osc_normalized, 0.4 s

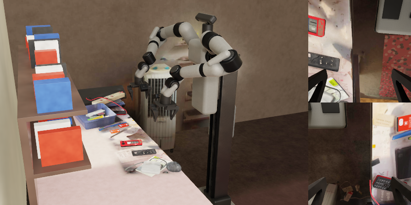R 326 -180 143, 0 -1 -100, 100 0 0, 86. L 310 173 143, 7 -8 -99, -100 -8 -6, 89. Camera 912 1700 830, -32 -88 -34, -94 34 0

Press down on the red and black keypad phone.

[0.269, 0.160, -0.079, 0.030, 0.005, 0.049, -0.82, 0.102, -0.082, -0.095, -0.196, -0.121, 0.206, -0.98]
